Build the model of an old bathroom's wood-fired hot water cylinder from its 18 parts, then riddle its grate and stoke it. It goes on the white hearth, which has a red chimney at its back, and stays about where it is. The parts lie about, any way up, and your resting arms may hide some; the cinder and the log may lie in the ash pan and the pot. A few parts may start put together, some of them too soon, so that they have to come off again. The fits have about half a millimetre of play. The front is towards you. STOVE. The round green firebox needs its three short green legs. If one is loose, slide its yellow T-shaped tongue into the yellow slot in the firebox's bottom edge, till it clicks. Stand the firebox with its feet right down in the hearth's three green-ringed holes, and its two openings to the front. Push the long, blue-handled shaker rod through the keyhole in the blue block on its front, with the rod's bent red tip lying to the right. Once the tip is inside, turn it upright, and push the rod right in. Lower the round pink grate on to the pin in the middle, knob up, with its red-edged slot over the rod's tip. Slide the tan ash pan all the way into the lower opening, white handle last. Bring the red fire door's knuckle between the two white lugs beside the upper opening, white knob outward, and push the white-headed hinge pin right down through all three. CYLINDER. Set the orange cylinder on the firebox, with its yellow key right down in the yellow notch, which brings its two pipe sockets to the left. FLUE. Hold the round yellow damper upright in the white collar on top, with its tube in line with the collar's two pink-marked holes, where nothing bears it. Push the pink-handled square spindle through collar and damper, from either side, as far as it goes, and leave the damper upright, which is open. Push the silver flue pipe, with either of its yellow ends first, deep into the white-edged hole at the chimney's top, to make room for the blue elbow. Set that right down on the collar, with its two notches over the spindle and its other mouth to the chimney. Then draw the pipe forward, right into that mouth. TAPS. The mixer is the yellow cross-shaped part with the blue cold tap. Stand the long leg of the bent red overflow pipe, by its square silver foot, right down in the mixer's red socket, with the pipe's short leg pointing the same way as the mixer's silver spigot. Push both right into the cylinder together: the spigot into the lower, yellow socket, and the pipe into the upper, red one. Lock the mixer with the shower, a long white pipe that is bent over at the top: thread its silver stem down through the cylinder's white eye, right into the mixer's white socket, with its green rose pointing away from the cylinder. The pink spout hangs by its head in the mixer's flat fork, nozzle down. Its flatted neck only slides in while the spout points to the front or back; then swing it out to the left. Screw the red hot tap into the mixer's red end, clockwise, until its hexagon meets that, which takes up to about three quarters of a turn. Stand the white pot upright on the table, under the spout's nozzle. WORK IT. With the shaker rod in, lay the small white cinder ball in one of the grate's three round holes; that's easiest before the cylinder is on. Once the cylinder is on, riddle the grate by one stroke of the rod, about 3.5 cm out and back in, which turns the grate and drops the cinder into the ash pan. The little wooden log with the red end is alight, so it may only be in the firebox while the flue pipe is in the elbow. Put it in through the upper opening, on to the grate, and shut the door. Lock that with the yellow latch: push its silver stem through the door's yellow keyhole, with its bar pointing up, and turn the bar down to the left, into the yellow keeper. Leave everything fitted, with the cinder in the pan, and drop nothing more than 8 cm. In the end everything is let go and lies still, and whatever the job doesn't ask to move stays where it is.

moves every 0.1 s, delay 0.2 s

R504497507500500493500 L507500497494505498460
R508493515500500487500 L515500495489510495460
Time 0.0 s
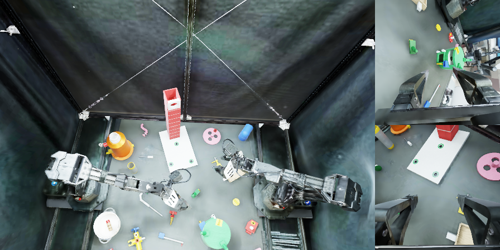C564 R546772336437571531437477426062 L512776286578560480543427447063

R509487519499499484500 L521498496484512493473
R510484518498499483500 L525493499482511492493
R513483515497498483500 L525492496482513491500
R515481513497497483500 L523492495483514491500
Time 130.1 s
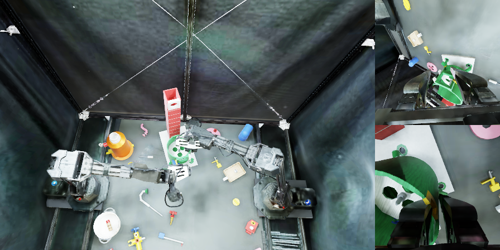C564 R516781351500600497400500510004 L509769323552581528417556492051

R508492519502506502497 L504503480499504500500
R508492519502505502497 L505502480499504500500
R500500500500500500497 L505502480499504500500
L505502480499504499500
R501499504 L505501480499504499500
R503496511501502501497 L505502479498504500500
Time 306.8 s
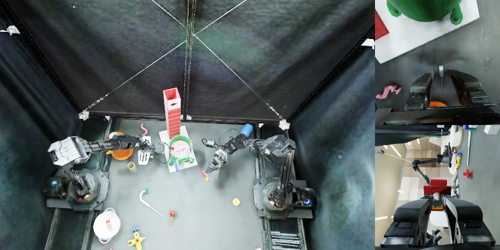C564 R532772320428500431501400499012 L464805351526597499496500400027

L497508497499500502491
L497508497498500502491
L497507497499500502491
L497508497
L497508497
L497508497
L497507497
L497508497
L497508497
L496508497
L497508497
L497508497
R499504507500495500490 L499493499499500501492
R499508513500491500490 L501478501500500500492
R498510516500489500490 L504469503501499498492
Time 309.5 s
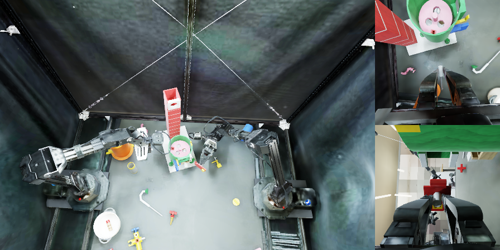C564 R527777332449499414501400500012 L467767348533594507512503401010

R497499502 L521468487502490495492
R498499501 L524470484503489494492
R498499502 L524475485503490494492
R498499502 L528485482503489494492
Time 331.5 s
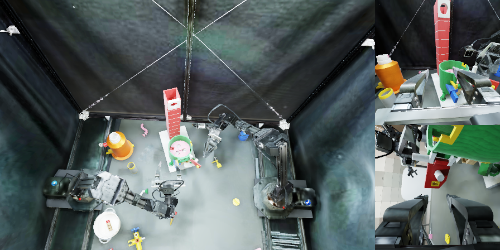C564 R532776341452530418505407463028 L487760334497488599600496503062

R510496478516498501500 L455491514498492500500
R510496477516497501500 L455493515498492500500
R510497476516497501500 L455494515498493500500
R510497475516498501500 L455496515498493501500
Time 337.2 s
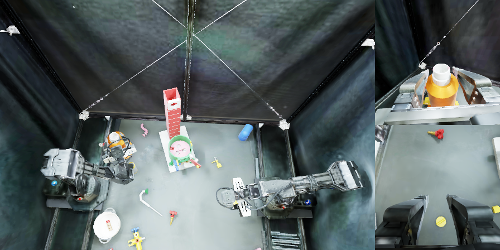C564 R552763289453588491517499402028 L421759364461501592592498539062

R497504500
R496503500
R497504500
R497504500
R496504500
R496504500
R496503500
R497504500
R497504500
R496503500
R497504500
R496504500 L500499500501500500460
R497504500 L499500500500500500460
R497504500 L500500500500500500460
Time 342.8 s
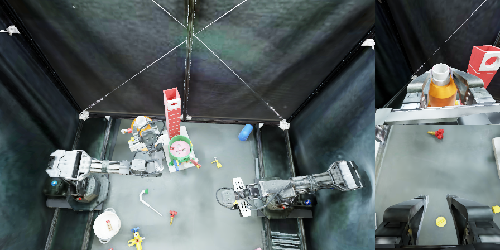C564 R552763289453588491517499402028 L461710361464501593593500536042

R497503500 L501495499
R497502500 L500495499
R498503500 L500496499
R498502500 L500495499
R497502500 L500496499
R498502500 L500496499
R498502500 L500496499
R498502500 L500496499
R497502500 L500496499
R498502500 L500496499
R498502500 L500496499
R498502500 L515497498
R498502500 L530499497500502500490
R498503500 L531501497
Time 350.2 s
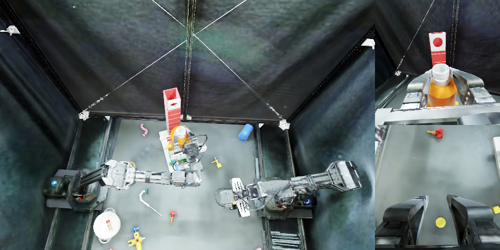C564 R551764289454588492517499401028 L502723357472500596596499528042

hold
L500499500500499500522
L500499500500499500522
L500500500500499501518
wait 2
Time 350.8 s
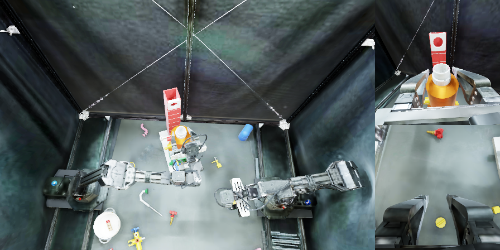C564 R551764289454588492517499401028 L502724357472501596596499528061

hold
hold
L506500490
L511503478501501502500
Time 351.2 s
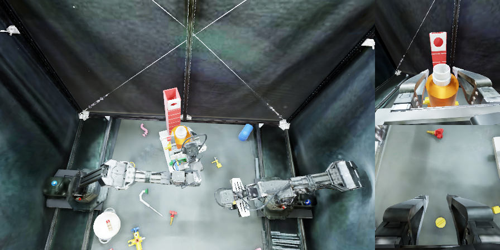C564 R551764289454588492517499401028 L502723357472501596596498528062

L515504466
L516503458
L512502467
L509503471494501499467
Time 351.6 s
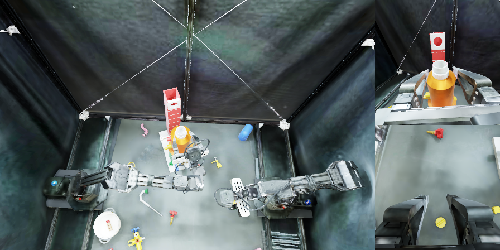C564 R551764289454588492517499401028 L504723350471500596596499529062

L508502471489500497467
L505511471484500495480
L504519470482501494500
L500530475480501493500
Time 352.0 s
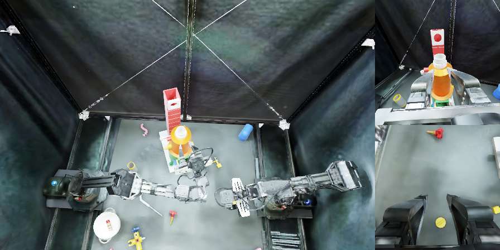C564 R551764289454588492517499401028 L507724340471509595596499529031

L496537481480500494500
L493539487482500494500
L492538490484500495500
L493535493486500496500
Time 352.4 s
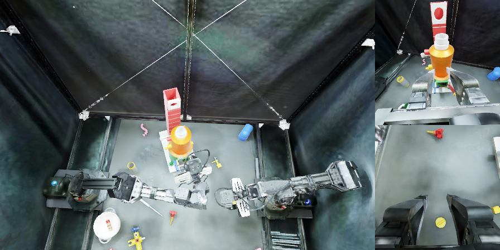C564 R551764289454588492517499401028 L507735333473533590596498529030

L493536494487500497500
L492538495488500497500
L492538496489500497500
L492537498489500496500
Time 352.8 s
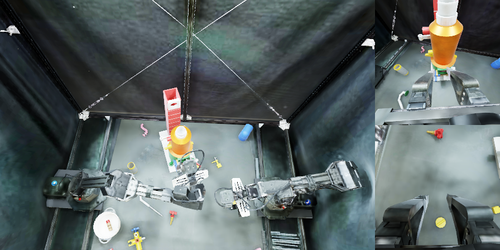C564 R551764289454588492517499401028 L505749329475549584596498529030

L492538497489499496500
L492535497489499497500
L494522498493499498500
L495518499494499499500
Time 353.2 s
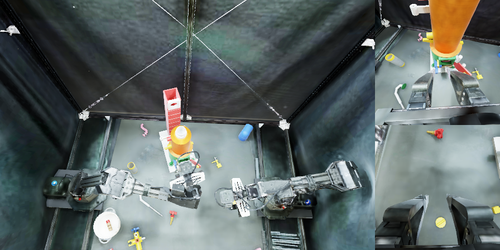C564 R551764289454588492517499401028 L503764327478561576596498529030

L495518499495499498500
L495518499495499498500
L496514499495500499500
L496511499496500499500
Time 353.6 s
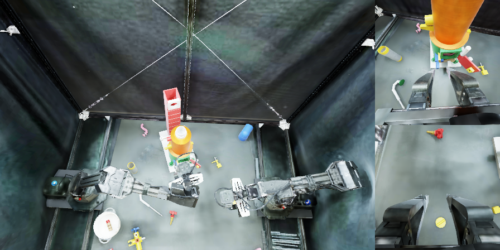C564 R551764289454588492517499401028 L503772326479567572596498530030

L496508501497499499500
L495507501
L496507500498499499500
L496507501498499499500
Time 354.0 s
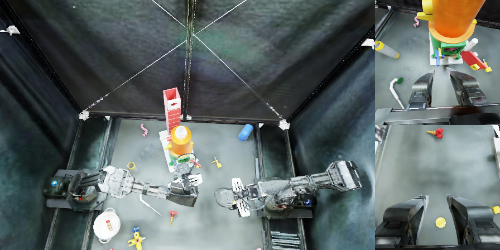C564 R551764289454588492517499401028 L502776325480570569596498529030

L496504501
L497502501
L498500501
L497500502
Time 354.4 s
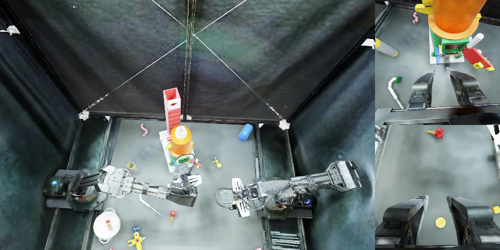C564 R551764289454588492517499401028 L502779324481571568596498529030

L498499502
L497500502
L497499502
L498499502
L497499502
L497499501
L497499501
L497500501
L498499502
L497499502
L497499502
L498499502
L497499501
L497500502
L498499502
L498499501
L497500502
L497499502
L497500502
L495507508499500504500
L493513512498500506500
L492514512498500506500
L491516512499499506500
L491516511499500506500
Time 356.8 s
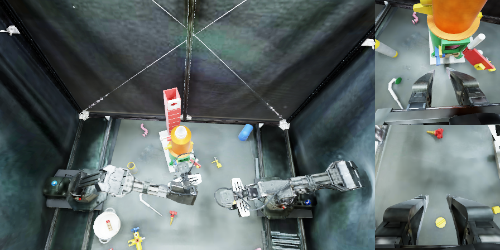C564 R551764289454588492517499401028 L502780326480572567596500529030

L492514509499500506500
L492512509500499505500
L493512508500499503500
L493512508
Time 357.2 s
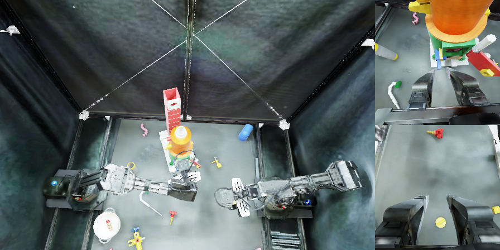C564 R551764289454588492517499401028 L501783329477572566596504529030

L494510510500500501500
L494507511
L495505508
L496503503
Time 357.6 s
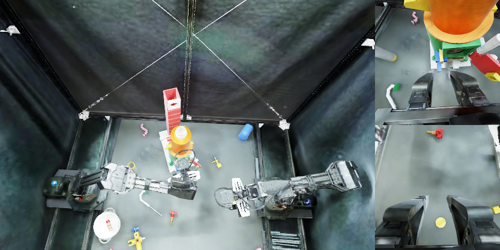C564 R551764289454588492517499401028 L500785331477572566596505529030

L496502501
L496502501
L496502501
L496502501
L497502501
L496501501
L498501501
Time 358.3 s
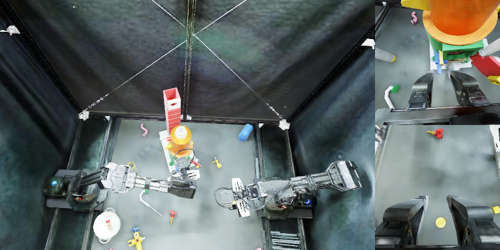C564 R551764289454588492517499401028 L500787332477572566596505529030

L498501501
L498500501
L498500501
L498501501
L498501501
L498501501
L498500501
L498500501
L498500501
L498500501
L498500501500500500495
L498500501500500501495
L499499501500500500495
L499499501500500500495
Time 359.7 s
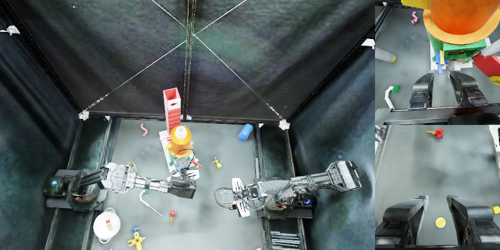C564 R551764289454588492517499401028 L499787332476572566596505529026

L499499501500500500495
L498499501500500500495
L498499500500500500495
L498499501500500501495
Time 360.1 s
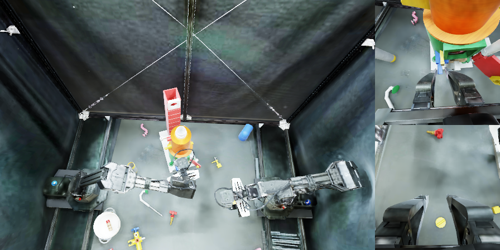C564 R551764289454588492517499401028 L499787332476572566596505529020

L499499501500500500495
L499498501500499500495
L499498501500499500495
L499499501500500500495
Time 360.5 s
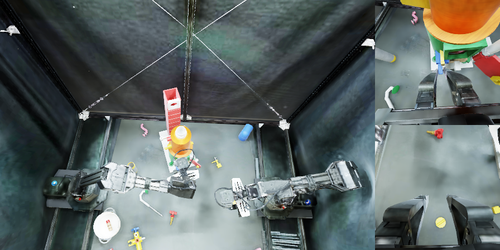C564 R551764289454588492517499401028 L499787332476572566596505529012

L500499501500500500495
L500499501500500500495
L499499501500500500495
L500499501500500500508
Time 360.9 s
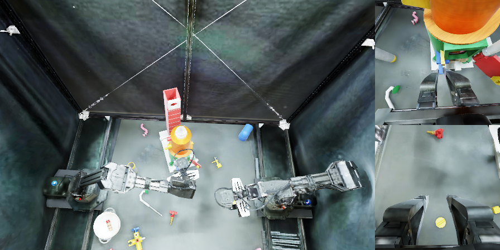C564 R551764289454588492517499401028 L499787332476571566596506529010

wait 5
L502500495
L505502489
L507503485
L508502482
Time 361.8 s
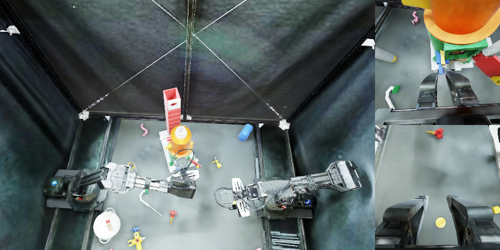C564 R551764289454588492517499401028 L499787332476571566595506529010

L508503479500500499500
L509503476
L507502478
L508502475500503499500
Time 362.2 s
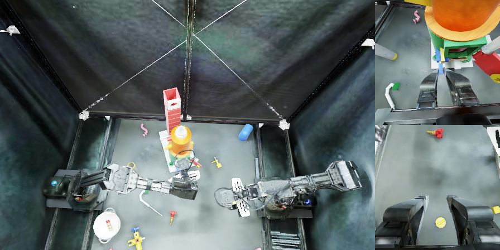C564 R551764289454588492517499401028 L500787331473571565594506532010

L509503473499504499500
L509503471499504499500
L509503471499504498500
L507502474499504498500
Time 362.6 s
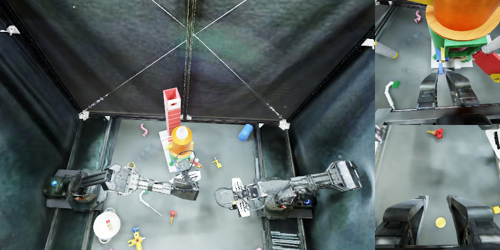C564 R551764289454588492517499401028 L500787330472570565594506534010

L505502478499504499500
L505501482499504499500
L505501484499503499500
L504501488
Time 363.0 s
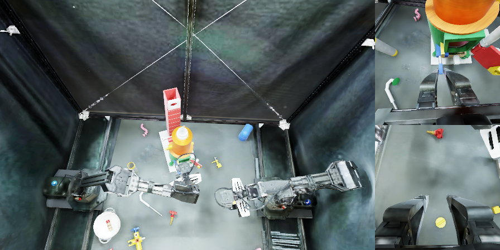C564 R551764289454588492517499401028 L501787327473571565594505533010

L504501488
L504500488
L504501488
L504501489
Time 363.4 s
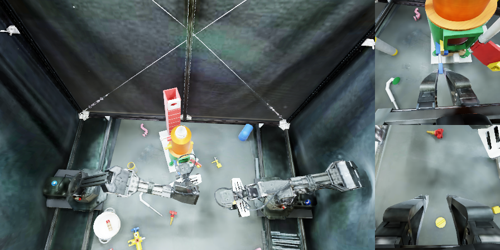C564 R551764289454588492517499401028 L501787326474571565594505532010

L504501489
L503501492
L502501494
L502501494
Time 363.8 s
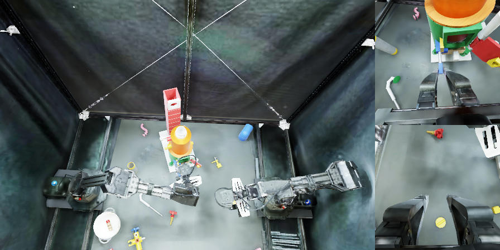C564 R551764289454588492517499401028 L502787325475571565595505531010

L503500494
L502500495
L502501495
L502501495
L502500495
L502500496
L502500495
L502501495
L502501495
L502501495
L502501494
L502501494500501501500
L503501490
L503502488
L502501490
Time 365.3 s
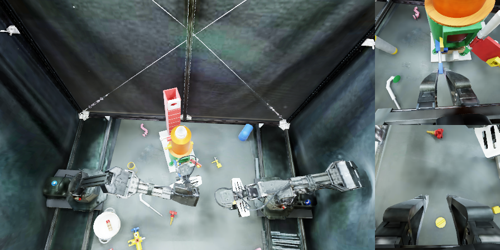C564 R551764289454588492517499401028 L502787324474571565595505531010

L502500491
L502500491
L502500491
L502500490
L502500490
L502500491
L502500491
L502500491
L502500491
L502500491
L502500491
L502500491
L502500491
L502500491
L502500491
L502500490
L502500491
L502500490
L502500491
L500499494499503501509
L498498497498504502500
L498498497498504502500
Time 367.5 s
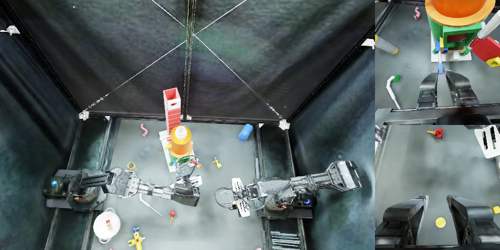C564 R551764289454588492517499401028 L502787324474571565595506532010

L500499494499503501500
L501501493
L501501492
L501501492
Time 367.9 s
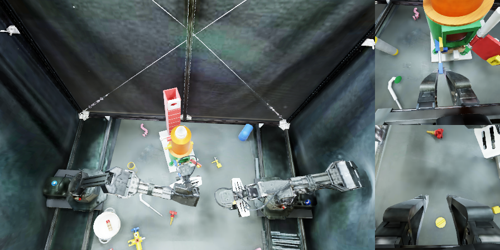C564 R551764289454588492517499401028 L502787324474571565595508530010

L502501492
L502500495
L501499497
L500500497
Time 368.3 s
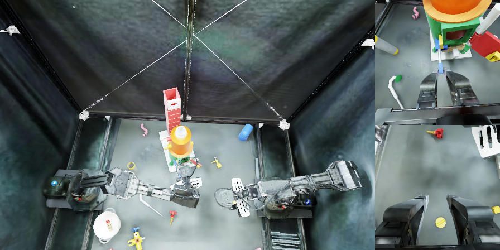C564 R551764289454588492517499401028 L502787323475571565595507529010

L500501497
L500501497
L500500497
L501500497
L500500497
L500500497
L500500497
L500500497
L501500497
L500501497
L501501497
L500500497
L501500497
L501500497
L500500498
L500501497
L500500498
L500501497
L500500497
L498499503500500501500
L496499510499499502500
L495499514
L494498517
L493498519500498502500
L493496518
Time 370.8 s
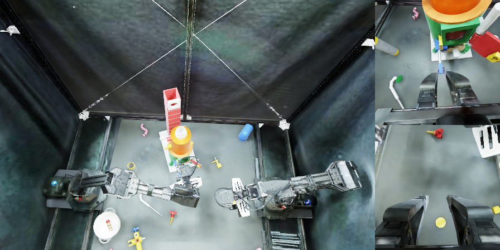C564 R551764289454588492517499401028 L501787324474572565596509528010

L494497516
L494496515
L494497514
L494497514
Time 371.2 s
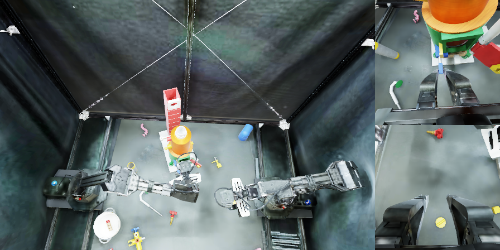C564 R551764289454588492517499401028 L500787328472571565595511529010

L495497512
L495497511
L496497511
L495496511
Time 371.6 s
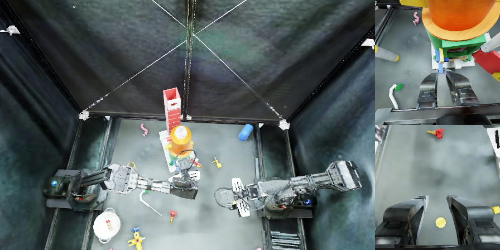C564 R551764289454588492517499401028 L499787331472571565595511529010

L497498508
L498499507500498500500
L497499506
L498499506
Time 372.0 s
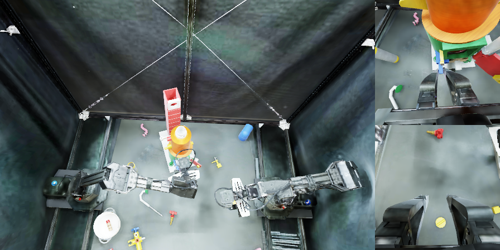C564 R551764289454588492517499401028 L499787332473571565595511529010

L497500507
L498499506
L497499507
L498499506
L498499506
L498498506
L498499506
L498499506
L498499506
L498499506
L498499506
L498499506
L498499506
L499499505
L498499506
L498499505
R503505497500502492526 L499499503500499500490
R506509494499505486526 L500500500
R511512498499507482515 L500500500500500500519
R515514504499508480500 L500500501500500500519
R519514511499508480500 L505493491500501500514
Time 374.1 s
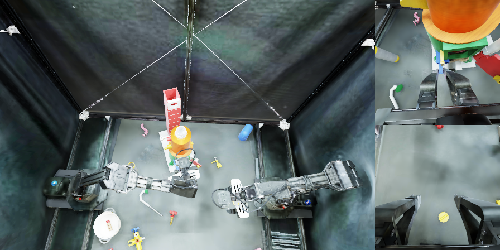C564 R553766288464593492513497401053 L499787332472572564595511529012

R521515517499509480500 L510486478
R522515519499508481500 L506485464500505498500
R524517520500507481500 L500489453500508495500
R518513515500505486500 L499491456499508495500
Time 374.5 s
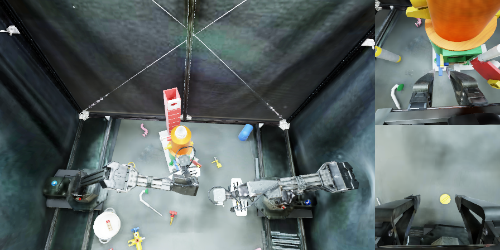C564 R561772291488599493503494400054 L499784332471572563594510532028

R515513512499505487500 L495494456499509493500
R516514512499505487500 L492500455499510492500
R517515514500506486500 L491501450499512490500
R513511510500504490500 L493502459499510494500
